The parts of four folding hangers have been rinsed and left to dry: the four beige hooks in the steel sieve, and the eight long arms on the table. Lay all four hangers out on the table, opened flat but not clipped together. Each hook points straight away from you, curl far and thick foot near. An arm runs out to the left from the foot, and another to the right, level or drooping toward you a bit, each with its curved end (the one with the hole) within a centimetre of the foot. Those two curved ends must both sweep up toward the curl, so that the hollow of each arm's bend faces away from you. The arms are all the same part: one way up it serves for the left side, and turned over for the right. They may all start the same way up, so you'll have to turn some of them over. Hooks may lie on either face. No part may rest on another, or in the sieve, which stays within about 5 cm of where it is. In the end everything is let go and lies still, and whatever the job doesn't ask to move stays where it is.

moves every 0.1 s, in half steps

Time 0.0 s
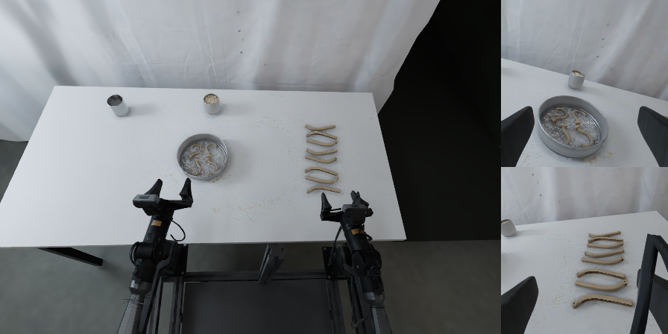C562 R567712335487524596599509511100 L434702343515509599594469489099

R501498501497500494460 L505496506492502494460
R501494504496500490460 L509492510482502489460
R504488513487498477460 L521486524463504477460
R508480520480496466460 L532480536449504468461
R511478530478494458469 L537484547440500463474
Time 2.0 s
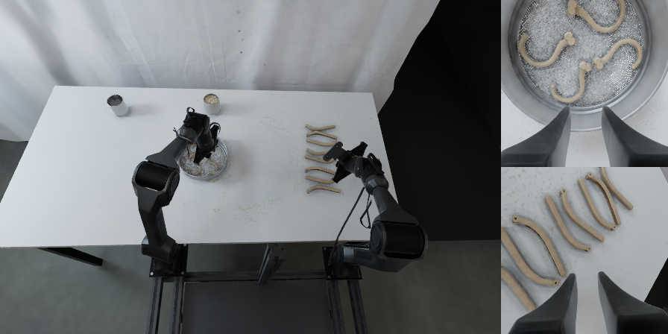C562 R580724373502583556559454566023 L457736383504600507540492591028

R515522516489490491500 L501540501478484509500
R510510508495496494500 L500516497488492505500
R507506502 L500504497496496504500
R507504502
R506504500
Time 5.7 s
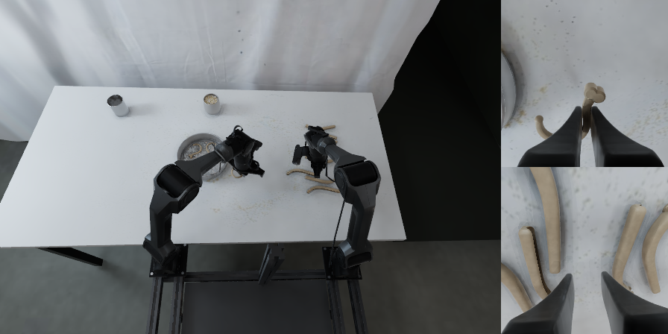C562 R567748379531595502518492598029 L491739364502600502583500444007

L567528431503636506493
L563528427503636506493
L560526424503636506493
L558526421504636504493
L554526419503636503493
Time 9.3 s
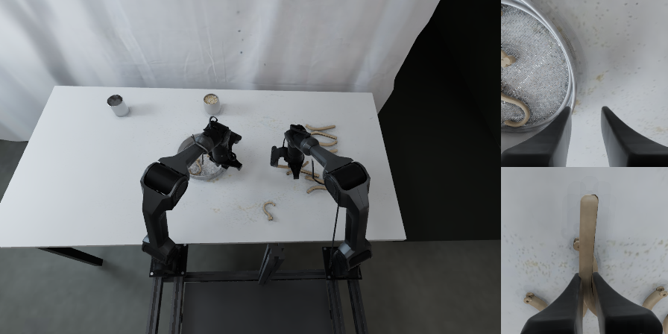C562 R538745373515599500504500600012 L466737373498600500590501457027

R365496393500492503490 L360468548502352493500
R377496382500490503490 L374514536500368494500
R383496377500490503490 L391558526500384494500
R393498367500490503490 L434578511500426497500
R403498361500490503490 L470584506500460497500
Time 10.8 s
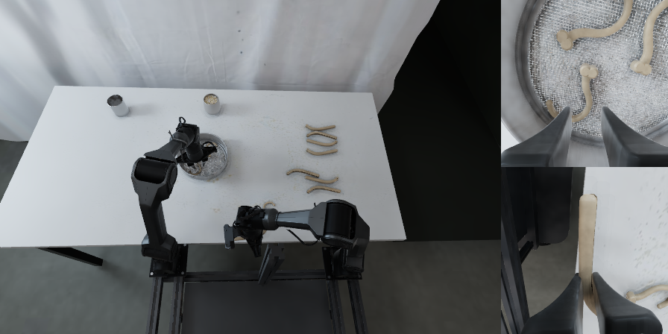C562 R500746307515599503481500598012 L443749379499600499593501537027

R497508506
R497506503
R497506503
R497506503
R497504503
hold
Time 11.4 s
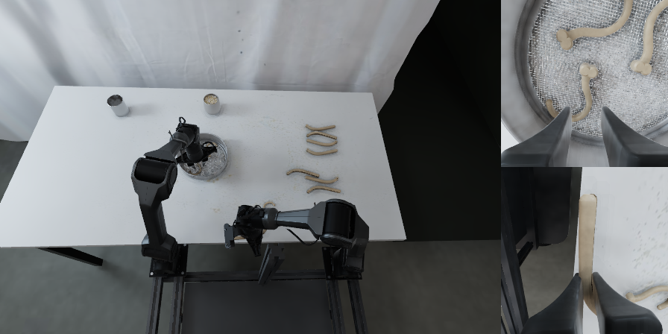C562 R500747308515599503482500598012 L443749379499600499593501537027

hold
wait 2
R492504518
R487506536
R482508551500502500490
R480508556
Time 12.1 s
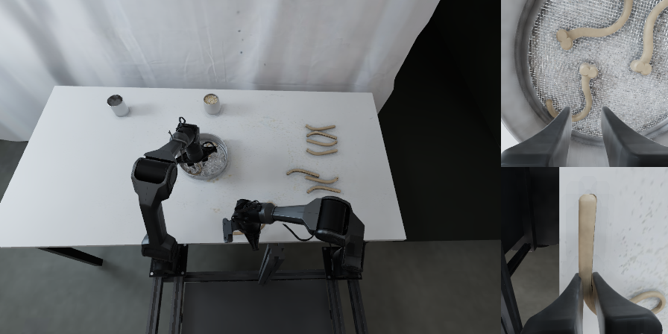C562 R498748313515599502483501599012 L443749379499600499593501537027

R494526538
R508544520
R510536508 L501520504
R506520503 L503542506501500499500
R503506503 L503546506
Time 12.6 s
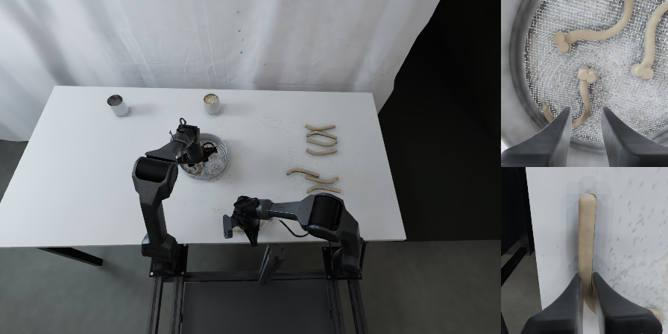C562 R498754317514599501484501599012 L443752379500600500593500537027

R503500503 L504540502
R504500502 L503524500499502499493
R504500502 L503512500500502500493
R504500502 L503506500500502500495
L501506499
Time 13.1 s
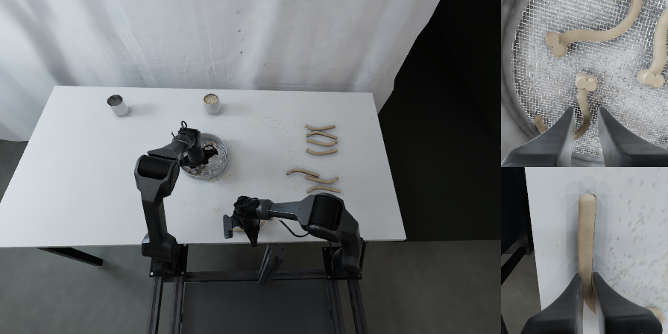C562 R499754317514599502484501599012 L444755380500600500593500538021

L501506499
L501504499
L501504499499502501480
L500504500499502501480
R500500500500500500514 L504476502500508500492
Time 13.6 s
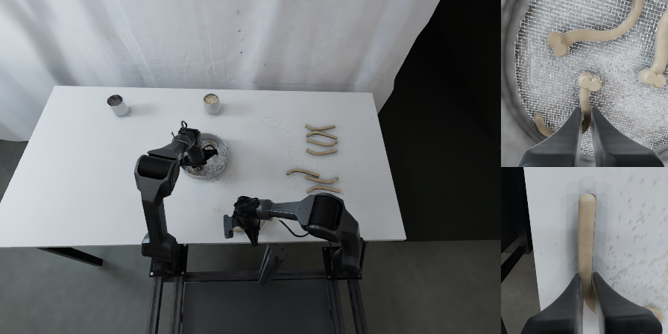C562 R499754317515599502483501599012 L444755380500600500593500538008

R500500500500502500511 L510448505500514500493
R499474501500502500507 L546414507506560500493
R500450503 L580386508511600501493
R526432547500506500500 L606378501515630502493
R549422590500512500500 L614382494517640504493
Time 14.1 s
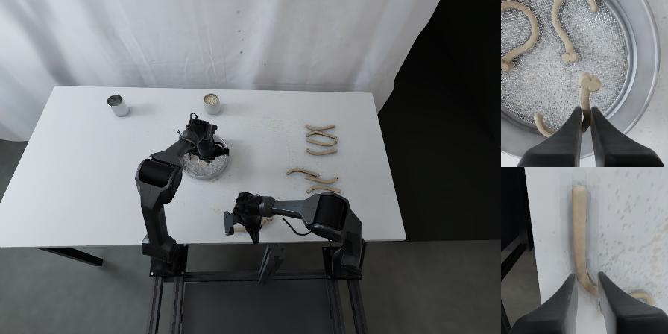C562 R501748321515599501485501599023 L458741381503600505599498483008

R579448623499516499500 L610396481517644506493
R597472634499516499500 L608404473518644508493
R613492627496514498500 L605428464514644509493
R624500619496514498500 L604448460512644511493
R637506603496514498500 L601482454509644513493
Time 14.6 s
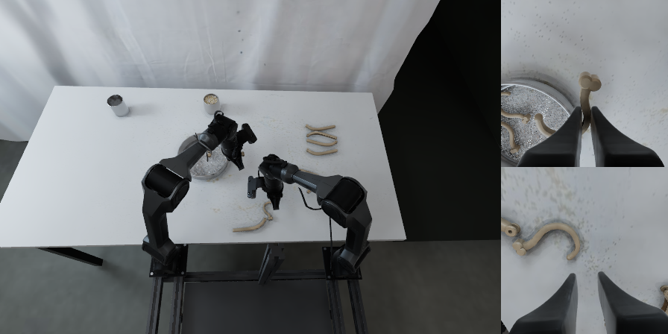C562 R523745347516599497498504600023 L483727375507599509536505407008

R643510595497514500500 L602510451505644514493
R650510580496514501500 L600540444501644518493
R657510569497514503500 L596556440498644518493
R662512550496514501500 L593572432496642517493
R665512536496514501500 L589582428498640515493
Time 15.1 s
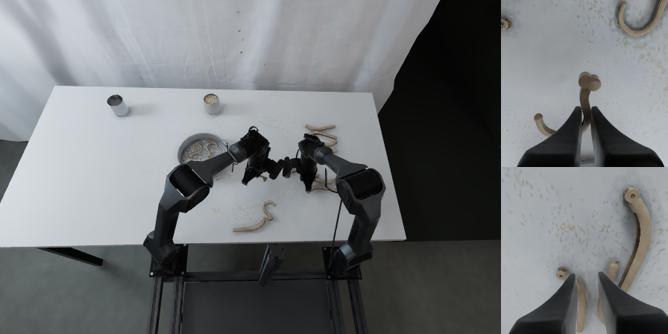C562 R551747362515599493510506599023 L503737363504600502446503416008

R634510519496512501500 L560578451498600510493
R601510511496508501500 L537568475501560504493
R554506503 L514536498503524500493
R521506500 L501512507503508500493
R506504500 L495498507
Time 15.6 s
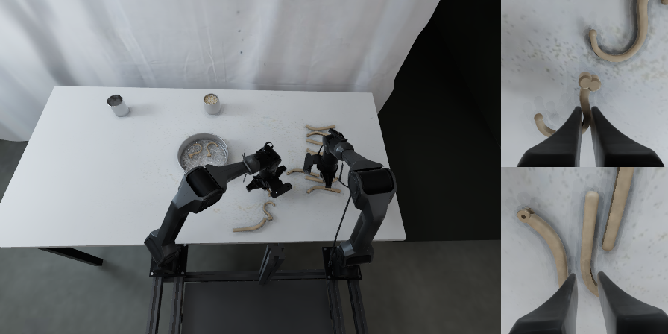C562 R571748365514599490516508598023 L512751356500600499415500448008

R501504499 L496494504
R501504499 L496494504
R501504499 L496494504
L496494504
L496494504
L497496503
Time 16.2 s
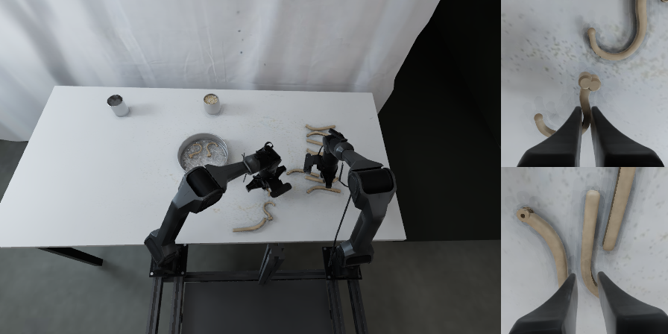C562 R571748364514599489515508598023 L511751356500600500414500449008

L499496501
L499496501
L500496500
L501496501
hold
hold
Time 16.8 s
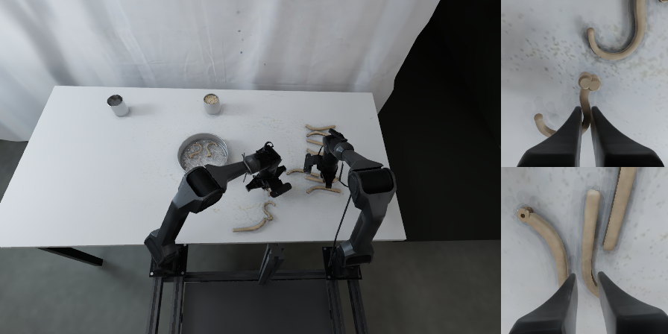C562 R571748364514598489515509598023 L511750356500600500414499449008

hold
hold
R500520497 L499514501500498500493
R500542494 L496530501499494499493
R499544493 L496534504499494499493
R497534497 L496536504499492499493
